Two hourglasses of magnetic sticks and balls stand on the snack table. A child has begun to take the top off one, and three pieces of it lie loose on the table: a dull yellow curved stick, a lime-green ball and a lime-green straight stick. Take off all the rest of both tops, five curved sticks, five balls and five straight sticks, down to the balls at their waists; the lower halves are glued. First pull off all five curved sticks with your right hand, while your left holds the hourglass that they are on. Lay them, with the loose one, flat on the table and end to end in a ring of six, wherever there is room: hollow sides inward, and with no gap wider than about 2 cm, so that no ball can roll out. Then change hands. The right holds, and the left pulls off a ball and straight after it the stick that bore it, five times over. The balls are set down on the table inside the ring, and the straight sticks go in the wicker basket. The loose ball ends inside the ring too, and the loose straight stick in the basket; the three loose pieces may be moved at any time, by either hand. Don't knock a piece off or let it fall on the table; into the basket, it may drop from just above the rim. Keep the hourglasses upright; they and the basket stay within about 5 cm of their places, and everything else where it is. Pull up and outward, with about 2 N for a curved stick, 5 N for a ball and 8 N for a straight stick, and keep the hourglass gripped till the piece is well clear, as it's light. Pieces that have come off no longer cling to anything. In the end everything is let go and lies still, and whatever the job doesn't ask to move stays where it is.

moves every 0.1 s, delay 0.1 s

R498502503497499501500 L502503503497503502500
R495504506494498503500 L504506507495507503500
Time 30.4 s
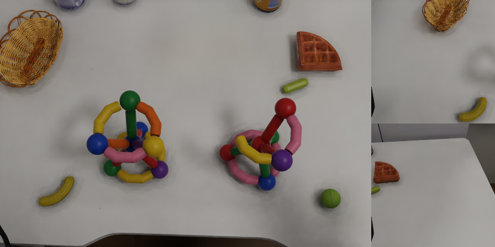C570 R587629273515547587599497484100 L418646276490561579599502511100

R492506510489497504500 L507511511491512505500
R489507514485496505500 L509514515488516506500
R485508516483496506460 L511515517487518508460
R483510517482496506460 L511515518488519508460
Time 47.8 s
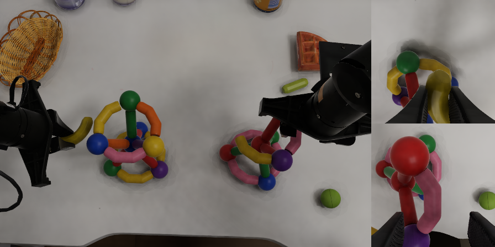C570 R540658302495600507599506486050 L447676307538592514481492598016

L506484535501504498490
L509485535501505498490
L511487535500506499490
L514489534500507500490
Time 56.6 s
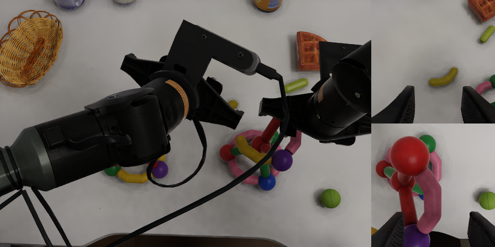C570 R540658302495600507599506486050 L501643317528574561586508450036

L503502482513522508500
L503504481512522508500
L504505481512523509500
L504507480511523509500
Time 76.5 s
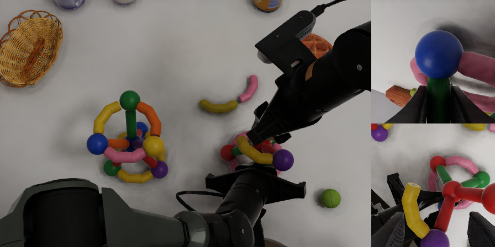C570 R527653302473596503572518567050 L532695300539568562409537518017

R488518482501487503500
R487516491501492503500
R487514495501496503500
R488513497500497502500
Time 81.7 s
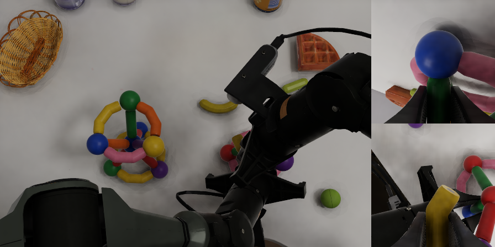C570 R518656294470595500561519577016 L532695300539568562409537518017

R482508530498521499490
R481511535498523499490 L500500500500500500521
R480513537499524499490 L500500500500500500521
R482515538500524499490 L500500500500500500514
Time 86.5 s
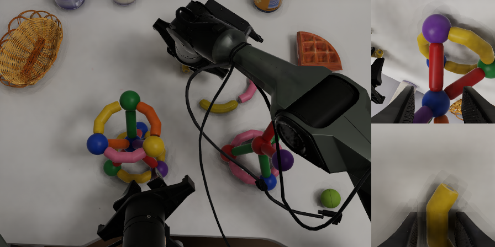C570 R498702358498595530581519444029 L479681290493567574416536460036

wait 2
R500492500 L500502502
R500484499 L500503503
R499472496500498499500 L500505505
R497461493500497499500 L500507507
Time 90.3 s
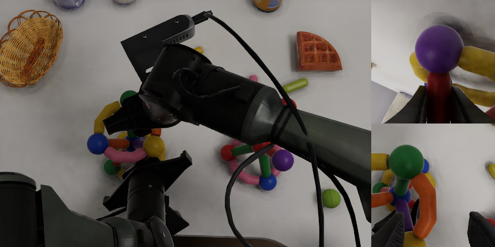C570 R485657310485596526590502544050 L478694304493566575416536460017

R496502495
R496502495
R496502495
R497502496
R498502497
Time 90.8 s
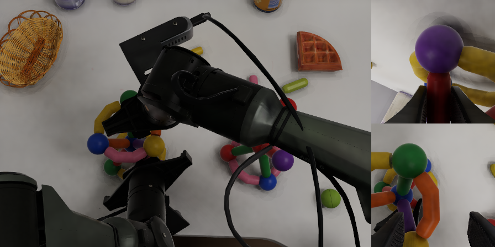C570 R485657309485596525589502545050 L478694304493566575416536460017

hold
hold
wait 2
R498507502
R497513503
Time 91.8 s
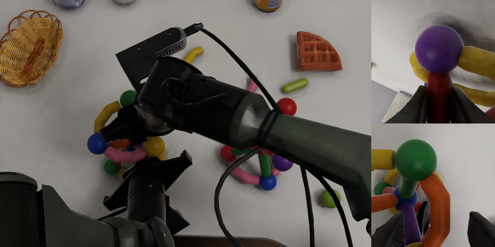C570 R483664309484596524588503547050 L478694304493566575416536460017

R500505506
R501503505
R502501505
R502501505
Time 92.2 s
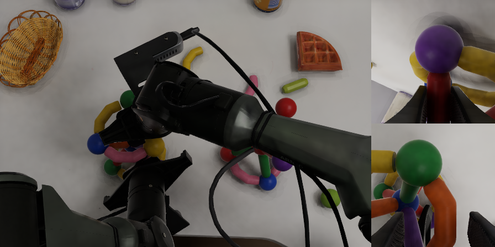C570 R482666309484596524588503547050 L478694304493566575416536460017

R502500505
R502500504
R502500504501501500460
R502500504501501500460
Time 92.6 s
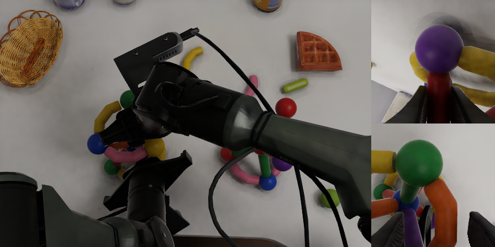C570 R482666309484596524588503547043 L478694304493566575416536460017

R502499504501501500471
R501499503501501500490
R500499502501500500491
R500499502501500500491
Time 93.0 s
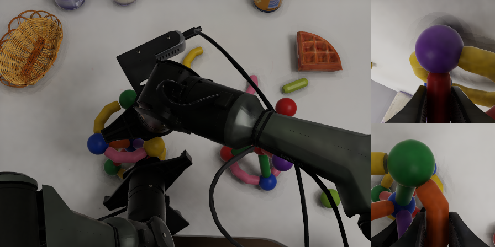C570 R482667310484596524589503546017 L478694304493566575416536460017

R500499501501500500491
R501497501
R501496501
R502495502
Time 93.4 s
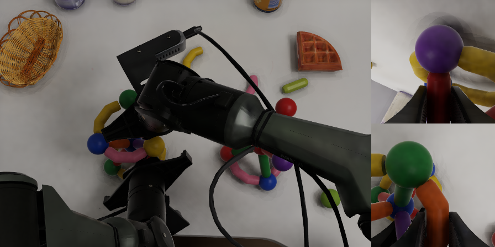C570 R483667310485596525589502546017 L478694304493566575416536460017

R503493502
R504489502
R506484503
R510474505
R512465505
R510471503
R507482499
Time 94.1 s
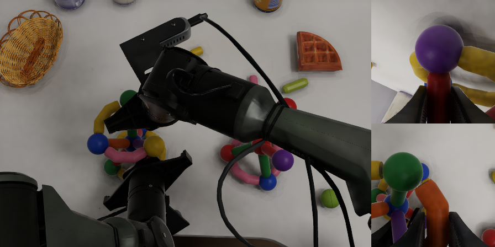C570 R485660313484595526589502546017 L478694304493566575416536460017

R504492497
R503496497
R503495497
R502495497
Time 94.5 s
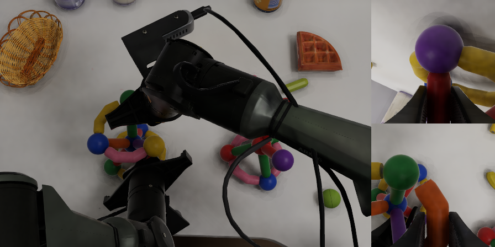C570 R485658313484595526589502546017 L478694304493566575416536460017

R502496498
R501496499
R501498499
hold
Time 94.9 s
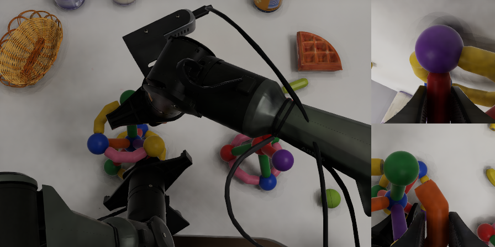C570 R486657312484596525589502546017 L478694304493566575416536460017

hold
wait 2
R504504506
R509507512
R516513520499499500490
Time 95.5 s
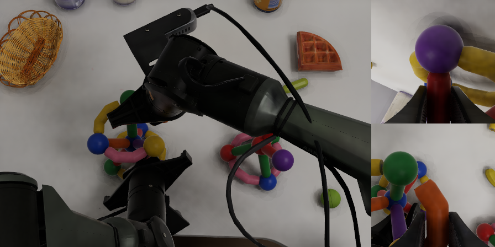C570 R487657313485596525589502546017 L478694304493566575416536460017

R520516525
R521518528
R521519528
R521520528
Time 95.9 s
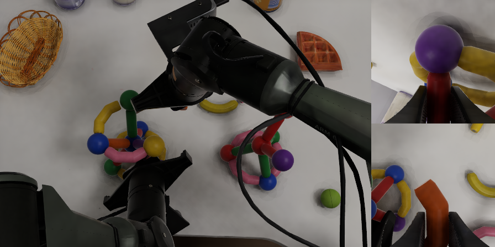C570 R494662321485596523589502546017 L478694304493566575416536460017

R521521528501499500490
R520523528
R520525527
R520529527
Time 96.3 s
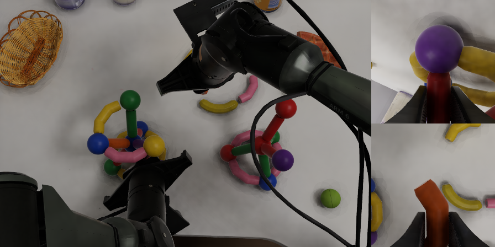C570 R502667330485596524589502546017 L478694304493566575416536460017

R520530526
R520529527
R521529527
R521529527
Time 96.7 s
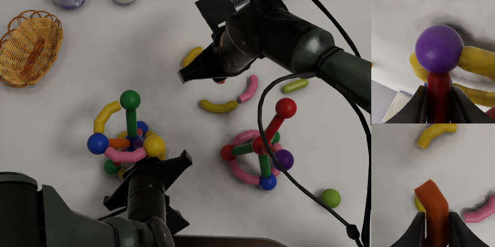C570 R510674338485596524589502546017 L478694304493566575416536460017

R521529527500498500490
R521529527
R521528527
R520527528
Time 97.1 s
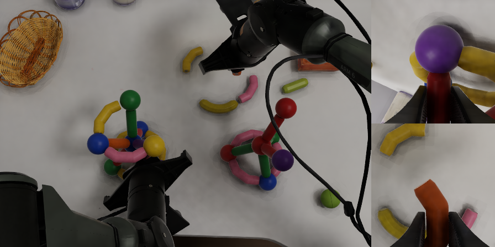C570 R518683346485596522588503547017 L478694304493566575416536460017

R520526529
R512519520
R509520517502499502490
R507521514
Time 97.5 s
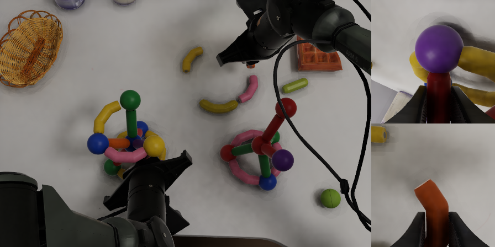C570 R526689353485596522588503547017 L478694304493566575416536460017

R506523514
R505518510
R502517507
R500515505
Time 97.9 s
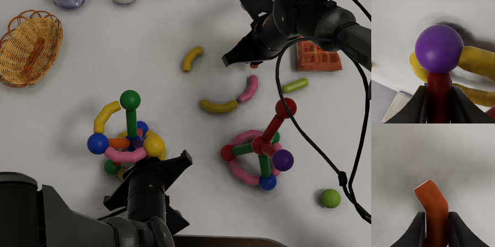C570 R528695355483596522587504548017 L478694304493566575416536460017

R499516505
R499516504
R499516502
R500515502
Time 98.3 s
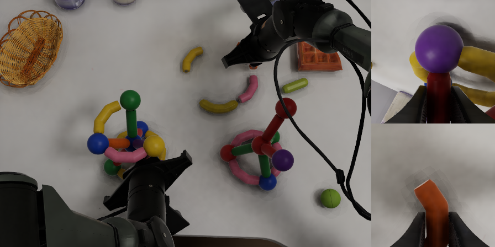C570 R528698357483596523587504549017 L478694304493566575416536460017

R500515501
R500515500
R500513500
R501510500
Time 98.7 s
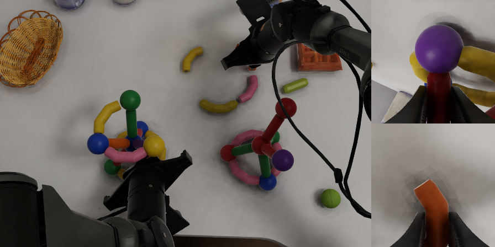C570 R528700357483596524587504549017 L478694304493566575416536460017

R501508500
R500507499
R500507499
R500508499
R500506499
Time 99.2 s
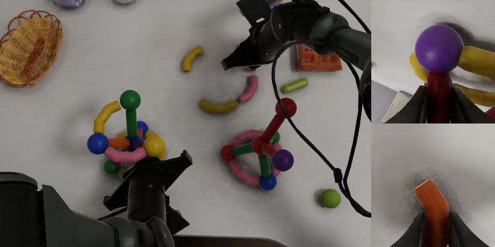C570 R528701357483596524587504549017 L478694304493566575416536460017

R500504499
hold
hold
hold
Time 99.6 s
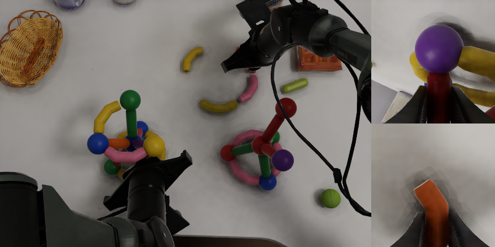C570 R528703357483596524587504548017 L478694304493566575416536460017

R500500500500500500514
R500500500500500500514
R500500500500500500510
hold
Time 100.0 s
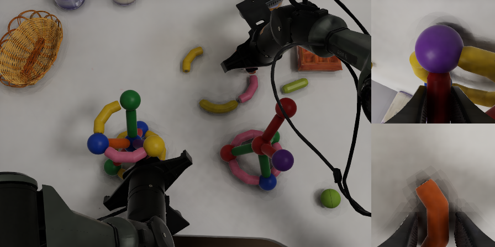C570 R528703357483596524587504548029 L478694304493566575416536460017

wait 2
R500492500
R500483500
R496473496500498499500
R492463494501495499500
R486459489502490498500
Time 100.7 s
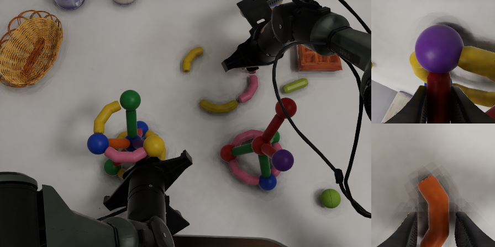C570 R528700356483596523587504549029 L478694304493566575416536460017

R479459484503485496500
R476462479504481495521
R475464477504480494521
R476466475505478494511
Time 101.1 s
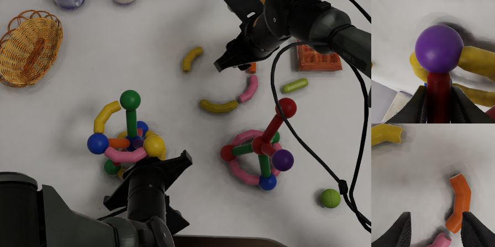C570 R521688352482596523580501560044 L478694304493566575416536460017

R476469473505478494500
R477470472505477494500
R477471471505476494500
R479473472505475493500
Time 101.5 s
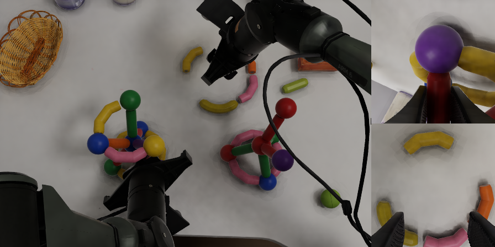C570 R513679344480595523563494577050 L478694304493566575416536460017

R479474473506475493500
R480475474506475494500
R480475476507475494500
R480476477507475495500
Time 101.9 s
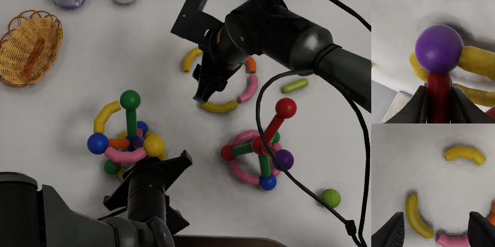C570 R505673336479595523540487591050 L478694304493566575416536460017

R480476479507476495500
R479476481507476495500
R479476482508476495500
R479477483508476495500
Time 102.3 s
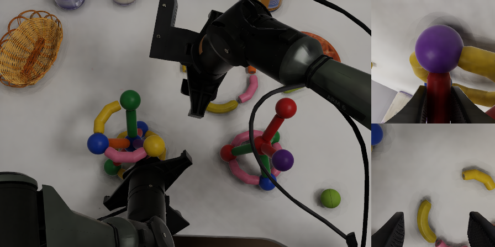C570 R498668330478595522514480597050 L478694304493566575416536460017

R479478483508476495500
R479479484508476495500
R479480484508476495500
R479482484509476495500
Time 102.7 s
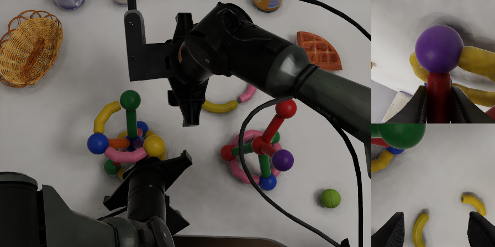C570 R490663325475594523488473596050 L478694304493566575416536460017

R479484483509476494500
R478486483509476493500
R478488483509476493500
R478490482509477493500
